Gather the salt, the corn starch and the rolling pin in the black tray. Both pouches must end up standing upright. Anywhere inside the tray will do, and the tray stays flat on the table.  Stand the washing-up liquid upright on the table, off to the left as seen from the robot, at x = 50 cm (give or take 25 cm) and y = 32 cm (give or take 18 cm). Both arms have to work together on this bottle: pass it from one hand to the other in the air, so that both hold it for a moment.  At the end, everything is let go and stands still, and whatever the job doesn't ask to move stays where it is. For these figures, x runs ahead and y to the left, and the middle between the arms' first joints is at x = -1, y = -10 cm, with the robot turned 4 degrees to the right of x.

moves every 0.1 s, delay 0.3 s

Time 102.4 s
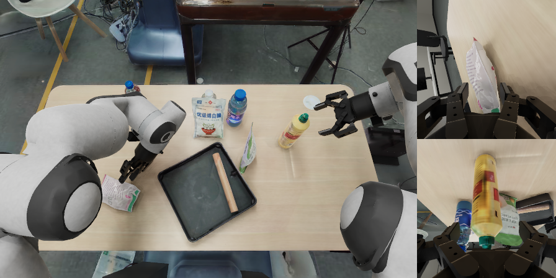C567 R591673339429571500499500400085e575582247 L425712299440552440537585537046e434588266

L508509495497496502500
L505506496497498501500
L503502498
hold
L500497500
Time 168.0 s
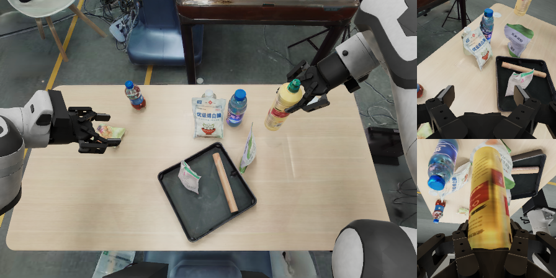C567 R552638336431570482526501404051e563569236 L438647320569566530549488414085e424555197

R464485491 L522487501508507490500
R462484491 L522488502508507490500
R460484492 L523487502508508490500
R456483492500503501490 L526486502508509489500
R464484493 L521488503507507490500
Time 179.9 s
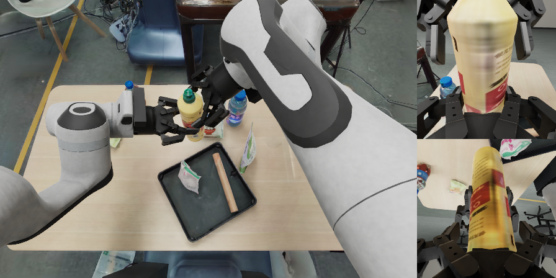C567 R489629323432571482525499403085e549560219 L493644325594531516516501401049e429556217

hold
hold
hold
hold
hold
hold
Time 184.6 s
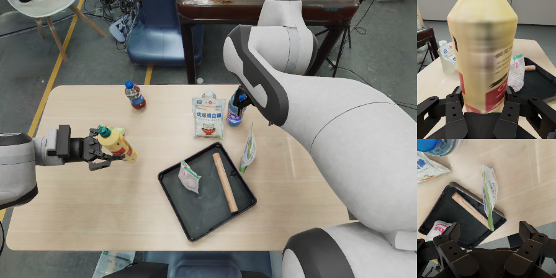C567 R538663333497593464595491469085e550572241 L431678317593532517518499402049e416567242

R500515491 L465529492502503499490
R500511492 L471525493501503498490
R500507492 L476527494501503498490
R500503494 L482527494502503498490
R500501495 L486527494502503499490
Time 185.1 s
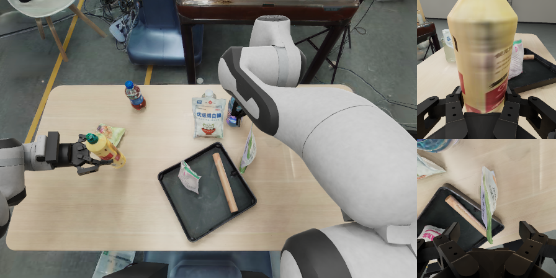C567 R538671330500593464596490474085e550572241 L419686315593532517518499402049e411572248

R500500495 L489525494502503498490
R500499495 L491521494502503498490
R500499495 L493516495502503498490
R500498496 L496514496502503498490
R501498497 L499512496502503498490
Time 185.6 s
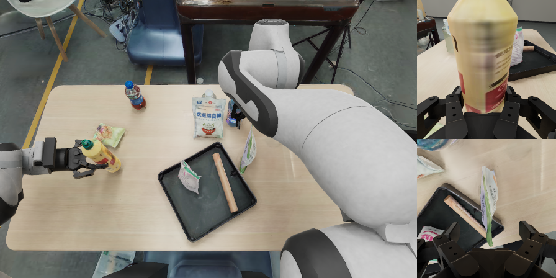C567 R538673330500593464596490475085e550572241 L412694314593533517518499402049e407579254

R501498498 L501511495502502498490
R501498499 L501511495502502497490
L501512495502502497490
L501510496502502497490
L501507497503502498490
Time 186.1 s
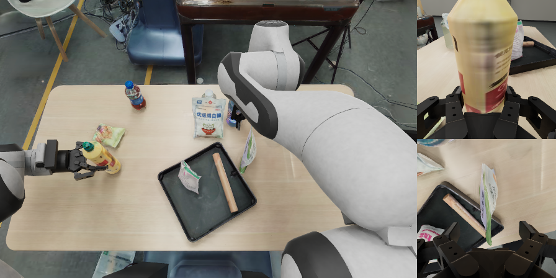C567 R538673329500593464596490476085e550571240 L411699314593533516517498402049e406582257

L501504497503501498490
L501502497503501498490
L501502497502501497490
L501502497502501497490
L501502496502501498490
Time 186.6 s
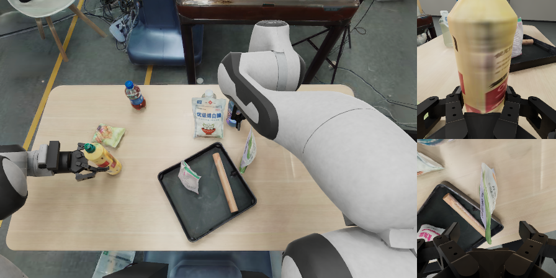C567 R538673329500593464596490476085e550571240 L410701314593533515517498401049e405584259

L500502496
L500501497
L501500498
hold
hold
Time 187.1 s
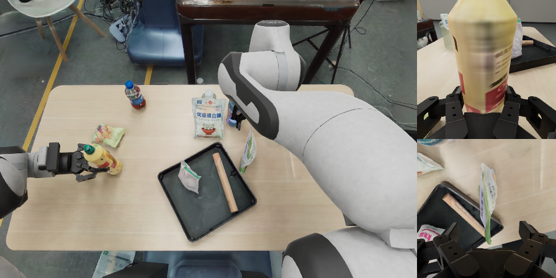C567 R538673329500593464596490475085e550571240 L411702313594531516517500401049e403584259

hold
hold
hold
L500500500500500500536
L500500500500500500536
L500500500500500500536
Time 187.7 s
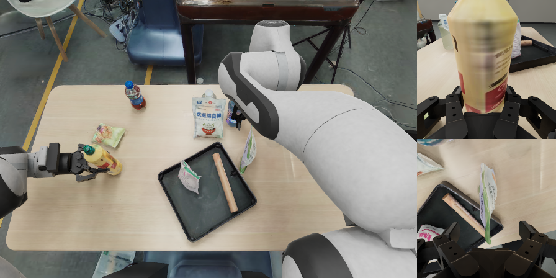C567 R538673329500593464596490475085e550571240 L411702313594531515516500401049e403584259

L499502500499500501529
L499504499499499501521
L499504499499499501512
L499504499
L499504499
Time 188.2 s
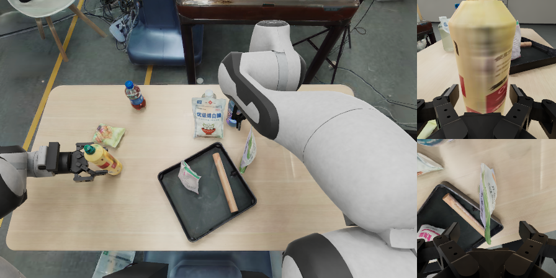C567 R538673329500593464596490475085e550571240 L411701313594530515515501401077e403584259

L499504499
L499504499
L499504498
L500503499
L500502499
hold
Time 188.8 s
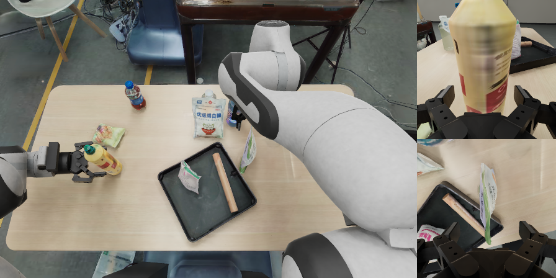C567 R538673329500593464596490475085e550571240 L411701313594530515516500401085e403584259

hold
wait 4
R499512495500500500473 L493497500
R499524490500500500473 L485495499
R499531487500500500476 L476491497
R500534484500500500486 L469488496
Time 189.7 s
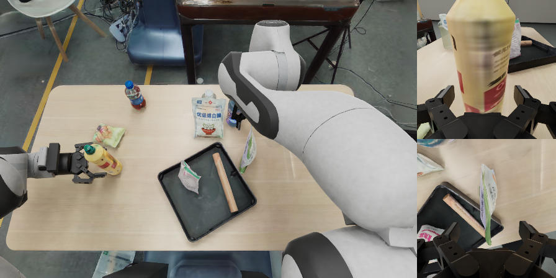C567 R538673329500593464596490475084e550571240 L411702313594531515516500401085e403584258

R501528485500500500495 L467485497
R501520487 L469484497
R501513489 L474486498
R501507491 L484489499500503498500
R501505492 L488491500500503498500
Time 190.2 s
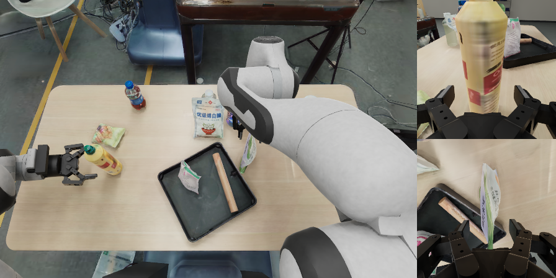C567 R537683326500593464597490476058e550572241 L402700311593532517518500402085e400584257

R502504492 L490493500500503498500
R502504493 L490493499499503498500
R502504493 L489493499499503498500
R502503493 L488494499500503498500
R502504493 L488494499500503498500
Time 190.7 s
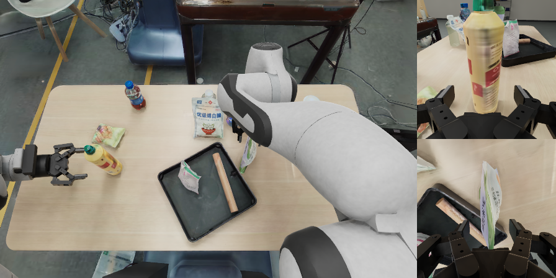C567 R537686325500593464597491476058e550572242 L396697311593532517518501402085e397584256

R502504493 L488494498500503498500
R502503493 L491495499500502498500
R502502493 L495496499500502498500
R502501494 L497496500499503498500
R502501494 L499496500499503498500
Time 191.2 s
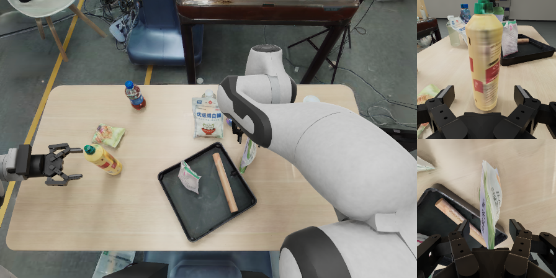C567 R537687325500593464597491476058e550572242 L392696310593533517518501402085e396585255

R502501494 L499496500500503498500
R502500494 L499497500500503498500
R502499495 L499498500
R501497496
R500496497
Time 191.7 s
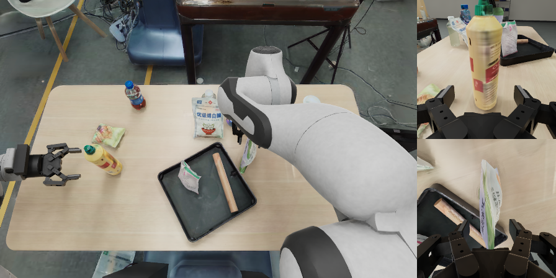C567 R537688324500593464597491476058e550572242 L391695310593532517517500402085e396585255

R500496498
R500497499
hold
hold
R500502501
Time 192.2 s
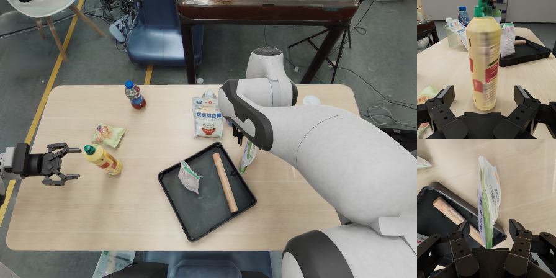C567 R538688323500594465597491476058e550572241 L391695310594531515515500401085e395586256

R500502501
R500502501
R500501502
R500501502
R500501502
R500501502
R500501502500501500460
R500501502500501500460
R500501501500501500460
R499501501499500500460
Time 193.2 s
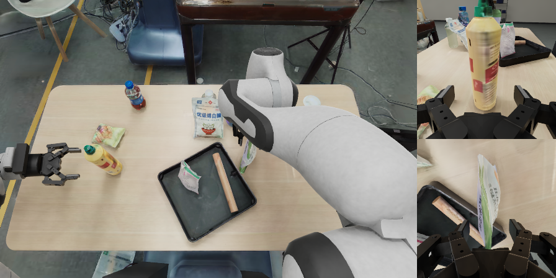C567 R538687323500594465597491476056e550571240 L391695310594531515515500401085e395586256

R499501501499500500465
R499501501499500500474
R499501501499500500484
R499500501499500499488
R499500501499500499488
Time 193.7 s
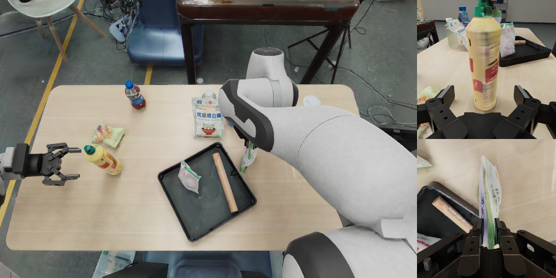C567 R538687323500594465597491476014e550571240 L391695310594531515515500401085e395586256

R502483502500500499488
R505466503
R504444501
R503427498500501500490
R493433484500503500490
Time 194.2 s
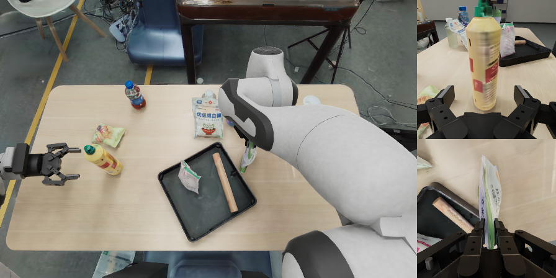C567 R538687324500594465596490476012e550571240 L391695310594531515515500401085e395586256

R483447471500504500490
R473463461500505501490
R466477453500506501490
R465485449500507501490
R465487447500507501490
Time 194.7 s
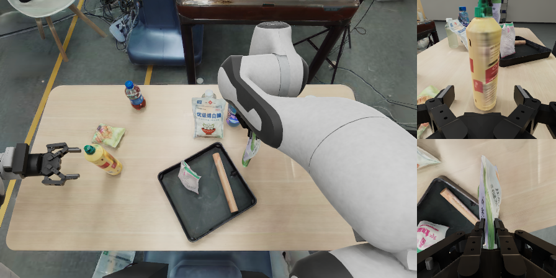C567 R537669324501594465596489474012e550567235 L391695310594531515515500401085e395586256

R476489458501506501490
R476490460502506501490
R475492459503507502490
R470493456503507502490
R477493463503506502490
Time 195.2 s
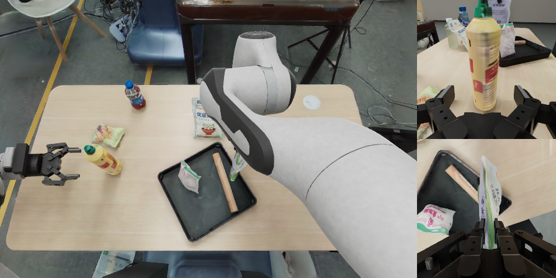C567 R525665310499593462594488468012e548562225 L391695310594531515516500401085e395586256

R476494462503506501490
R474495460503506501490
R471497456503507501490
R478497464503506501490
R477500462503506501490
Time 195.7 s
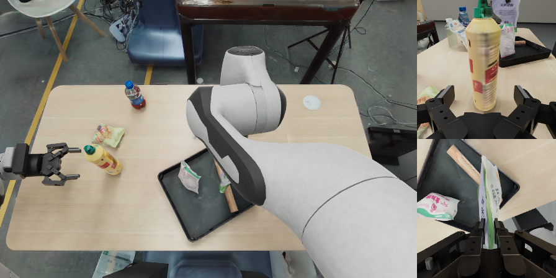C567 R517665300497593462592488463012e547559217 L391695310594531515516500401085e395586256

R476502461503507502490
R473505457503507502490
R472513456503507502490
R473519457503506501490
R476523460503506501490
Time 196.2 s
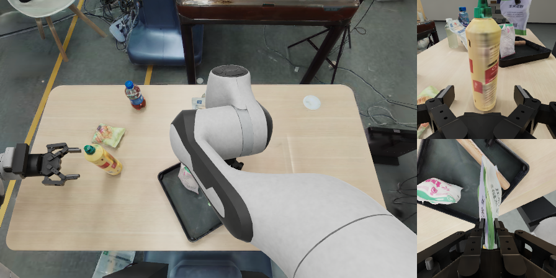C567 R507666289495593462590488457012e546557210 L391695310594531515516500401085e395586256

R485516469503505501490
R492518478503504501490
R497518485503503501490
R498519488503503502490
R497519489502503502490
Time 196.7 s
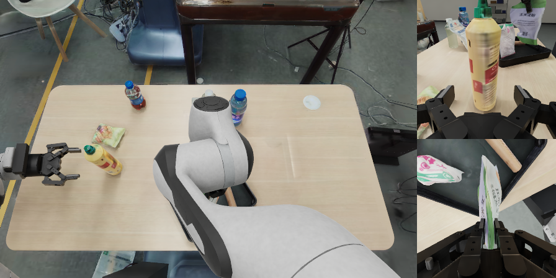C567 R498674277494593463588488454012e544556205 L391695310594531515516500401085e395586256

R496518490502502502490
R496515491
R496512492
R497510493
R497510494
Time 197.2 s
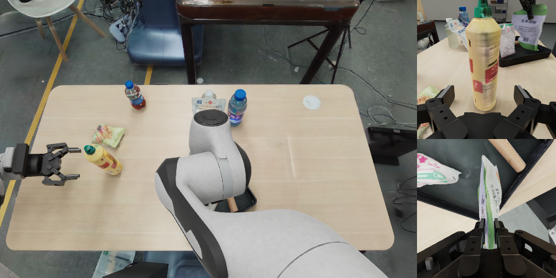C567 R497681275493593465587488452012e544556206 L391695310594531515516500401085e395586256

R498510495
R498510495
R498507494
R498505494
R498502494
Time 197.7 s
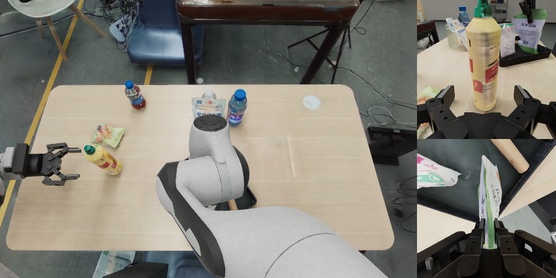C567 R497685274493593465587489452012e543557208 L391695310594531515516500401085e395586256

R498501494
R498501494
R498501494
R498501494
R499501495
R500501495
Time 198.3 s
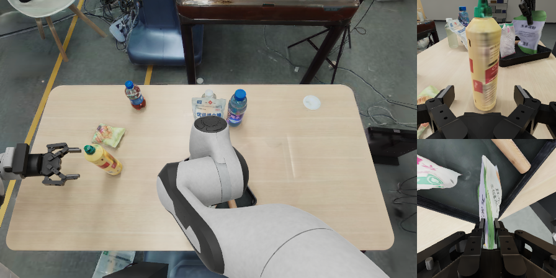C567 R497686274492593465587489452012e543557209 L391695310594531515516500401085e395586256

R501501497
R502501498
R502501499
R502501499
R502501499
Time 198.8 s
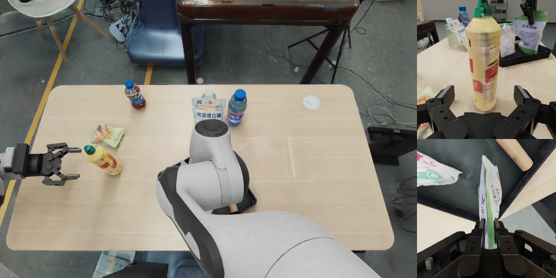C567 R496686273491594466587491451012e543557207 L391695310594531515516500401085e395586256

R502501499
R502501499
R502501499
R502501499
R502501499
R502501499
R502501499
R502501499499500499534
R502501499499500499534
R502501499499500499533
R500499502499500500524
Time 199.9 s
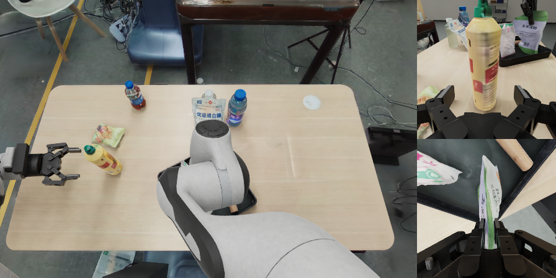C567 R496686273491594467587491451012e543557207 L391695310594531515516500401085e395586256

R498497505500500500515
R497496506500500500506
R497496506
R497496505
R498497504
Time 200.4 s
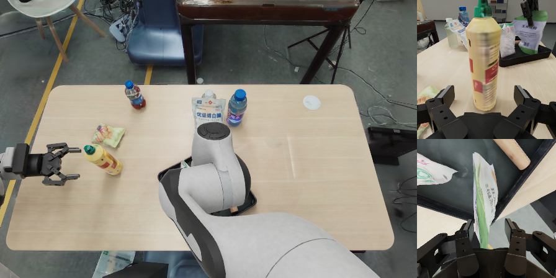C567 R497687271491593465587490451046e544557207 L391695310594531515516500401085e395586256

R499499502
hold
hold
hold
hold
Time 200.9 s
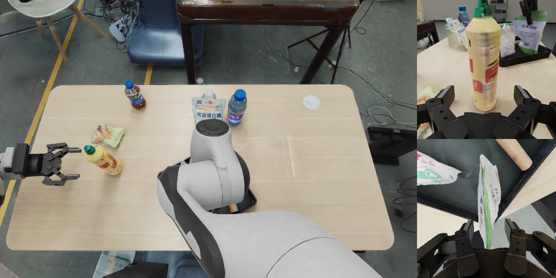C567 R496686273491593466587490451046e543557207 L391695310594531515516500401085e395586256

hold
hold
hold
R502486505
R503472510
R505454515
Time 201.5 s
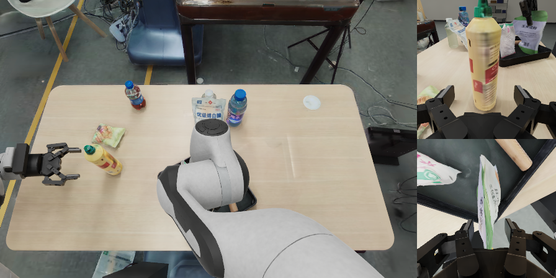C567 R496686273491593465587490451046e543557208 L391695310594531515516500401085e395586256

R507441518
R507433516
R506430512
R504450506
R502471501
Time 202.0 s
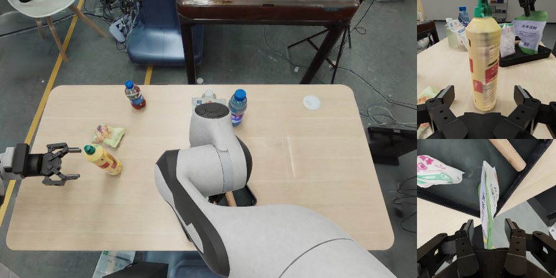C567 R497675277492593464587489451046e544556206 L391695310594531515516500401085e395586256

R501490497
R501499496
R501501496
R501501497
R501501497
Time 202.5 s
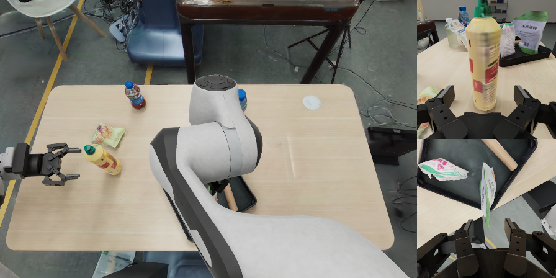C567 R498660281491593465586490451046e546555200 L391695310594531515516500401085e395586256

R501500498
R500500498
hold
hold
hold
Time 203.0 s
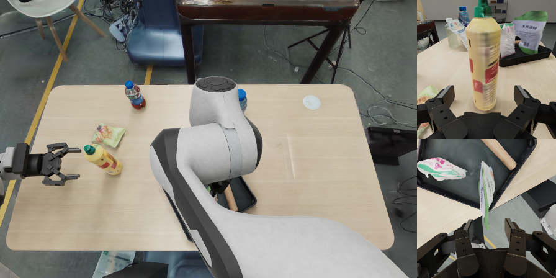C567 R498660280492593464586489451046e546555200 L391695310594531515516500401085e395586256

hold
hold
hold
hold
R499501502
R499501502
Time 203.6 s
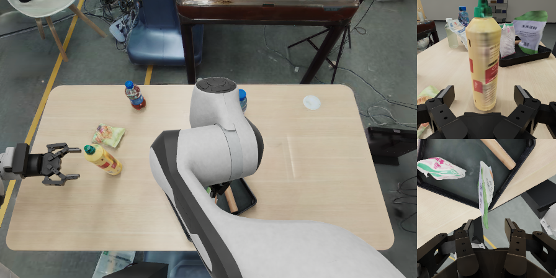C567 R499660279492593465586489451046e546555199 L391695310594531515516500401085e395586256

hold
hold
hold
hold
hold
hold
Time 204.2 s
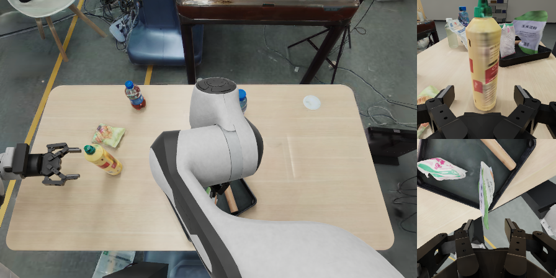C567 R498660280492593465586490451046e546555199 L391695310594531515516500401085e395586256

hold
hold
hold
hold
hold
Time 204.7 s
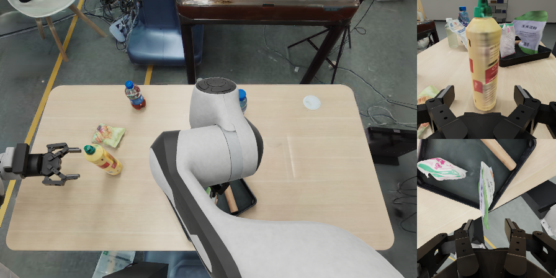C567 R498660280492593465587490451046e546555199 L391695310594531515516500401085e395586256

hold
hold
hold
hold
hold
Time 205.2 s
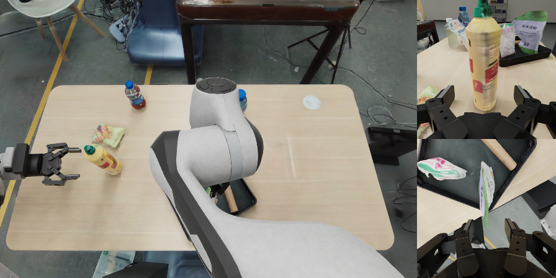C567 R498660280492593465587490451046e546555199 L391695310594531515516500401085e395586256

done
